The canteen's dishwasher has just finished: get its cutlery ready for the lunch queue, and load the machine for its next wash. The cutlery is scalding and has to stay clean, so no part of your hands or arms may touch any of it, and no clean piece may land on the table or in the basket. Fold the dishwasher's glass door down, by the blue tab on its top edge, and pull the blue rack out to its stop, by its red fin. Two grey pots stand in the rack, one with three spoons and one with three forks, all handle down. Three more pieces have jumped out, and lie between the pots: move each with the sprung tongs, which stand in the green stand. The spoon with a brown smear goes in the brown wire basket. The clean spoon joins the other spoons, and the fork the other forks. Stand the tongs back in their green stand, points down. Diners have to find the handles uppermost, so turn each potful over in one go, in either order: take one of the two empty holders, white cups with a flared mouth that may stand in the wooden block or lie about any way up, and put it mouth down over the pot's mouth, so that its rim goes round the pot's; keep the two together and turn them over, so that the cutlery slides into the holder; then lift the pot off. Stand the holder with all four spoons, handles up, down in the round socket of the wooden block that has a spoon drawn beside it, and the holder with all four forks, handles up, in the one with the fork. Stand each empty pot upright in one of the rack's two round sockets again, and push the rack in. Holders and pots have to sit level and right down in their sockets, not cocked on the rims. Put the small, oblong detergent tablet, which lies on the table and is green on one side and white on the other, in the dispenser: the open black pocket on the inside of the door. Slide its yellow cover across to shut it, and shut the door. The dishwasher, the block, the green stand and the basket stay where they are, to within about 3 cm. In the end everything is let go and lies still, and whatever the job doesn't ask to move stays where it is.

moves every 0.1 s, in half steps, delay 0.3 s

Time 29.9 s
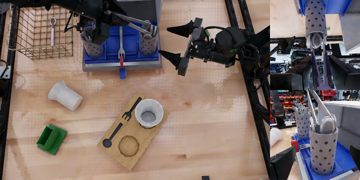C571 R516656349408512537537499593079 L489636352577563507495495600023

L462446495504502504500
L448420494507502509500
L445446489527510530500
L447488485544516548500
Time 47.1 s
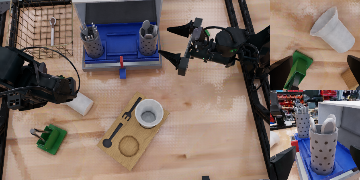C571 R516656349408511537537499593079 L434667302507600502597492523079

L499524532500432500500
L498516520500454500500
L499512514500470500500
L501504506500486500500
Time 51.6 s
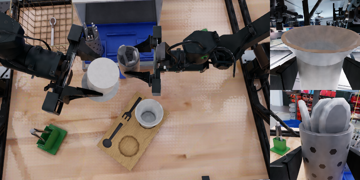C571 R487639321401511505503485599058 L483604296598508481520489597058

R493492485 L507530517502492496490
R497496494 L500516504
R498496498 L500506500
hold
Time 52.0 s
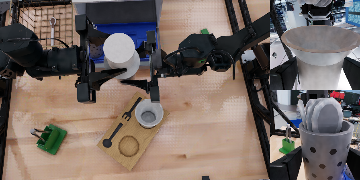C571 R484637314401511498496483598058 L491605307599489504494481598058

hold
hold
R500496498
hold
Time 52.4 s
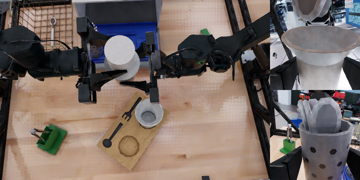C571 R484637314401511498496483598058 L491606307599489504494481598058

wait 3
L500510502500500498490
L500520500
L500530502
L502534504
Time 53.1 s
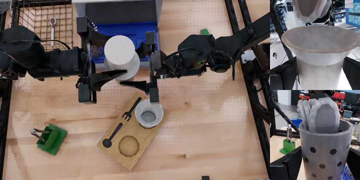C571 R484636314401511498496483598058 L491606307599488504494481598058

L501540510
L501546516
L499538512
L500524504
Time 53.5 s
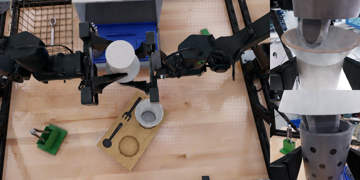C571 R484636314401511498496483598058 L491612308599488504494481598058

L500512500
hold
hold
hold
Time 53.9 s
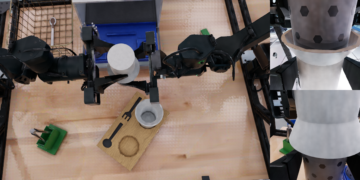C571 R484636314401511498496483598058 L490618310599487504494481598058

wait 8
R501498506514500501490 L500502496514500501490
R501496510528500500490 L501502492528500500490
R499496514540502501490 L501504488540500501490
R499496512544502502490 L501504488544500504490
R499490514552502504490 L501506484554500503490
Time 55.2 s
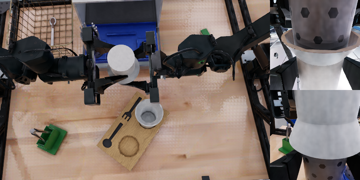C571 R484636315401511499496474596058 L491619309599487502494473596058

R499488516560502505490 L501508484562498503490
R498484520574502504490 L501512484574498504490
R500482520584504503490 L501516484584498505490
R501474516594504506490 L501522486594498504490
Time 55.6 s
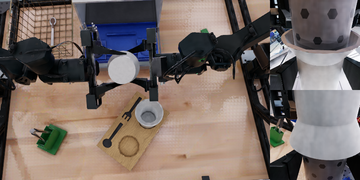C571 R484635317401510502497446584058 L491620307599489498496445584058

R499468514600504507490 L501524486600498505490
R499468508606504507490 L501530492606496505490
R500468502608504505490 L502532496608496505490
R500466496608504507490 L502532504606496507490
